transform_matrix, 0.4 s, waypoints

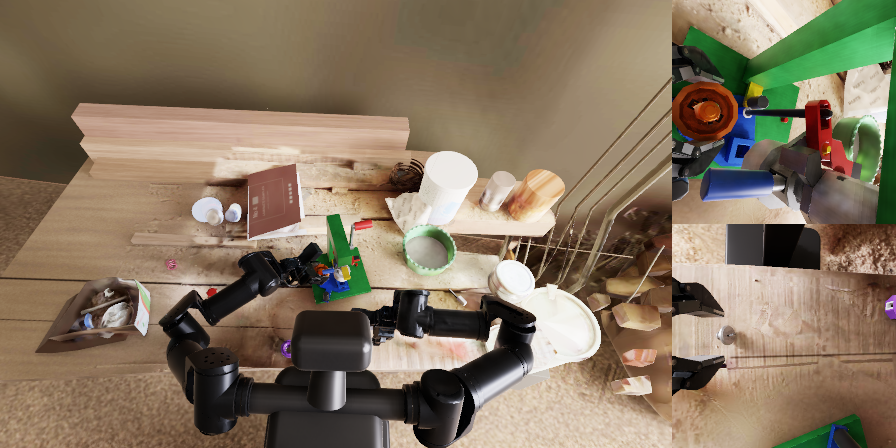R 263 -141 52, -2 26 -97, 100 1 -1, 41. L 480 47 79, 38 -59 -71, -84 -54 0, 58. Camera -110 -7 1276, 56 0 -83, 4 -100 2
right matrix: -0.005 1.000 -0.015 0.263 0.965 0.009 0.261 -0.141 0.261 -0.013 -0.965 0.052; gripper: 0.041
left matrix: 0.387 -0.838 0.383 0.480 -0.600 -0.545 -0.586 0.047 0.700 -0.003 -0.714 0.079; gripper: 0.058

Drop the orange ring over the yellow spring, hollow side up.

right matrix: -0.005 1.000 -0.015 0.263 0.965 0.009 0.261 -0.141 0.261 -0.013 -0.965 0.053; gripper: 0.042
left matrix: 0.547 -0.634 0.546 0.479 -0.450 -0.773 -0.447 0.046 0.706 -0.001 -0.708 0.081; gripper: 0.047
